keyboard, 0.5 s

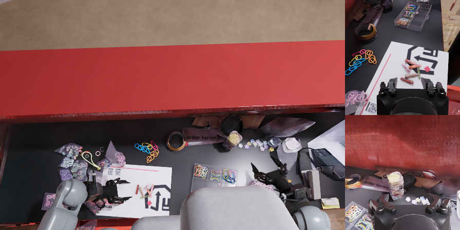R 373 1065 240, -24 59 77, 95 0 30, 89. L -183 1187 136, 61 78 15, 22 1 -98, 60. Camera 1271, 0 92 38, 100 0 0

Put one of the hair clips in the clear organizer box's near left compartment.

L> d11 f14 s4 e3 j1 x1
